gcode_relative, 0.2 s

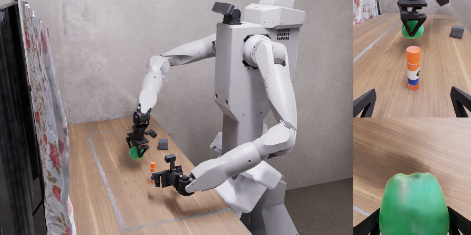R 606 -2 94, 10 -23 -97, -33 91 -25, 73. L 545 261 97, 19 -97 -17, -98 -19 0, 88. Camera 981 1716 918, -31 -89 -34, -94 33 0

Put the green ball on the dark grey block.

T1 G91 G1 X-21.8 Y-20.7 Z19.7 A3.8 B-6.9 C0.1 S67.0
T2 G91 G1 X0.0 Y0.0 Z0.0 A0.0 B0.0 C0.0 S90.0
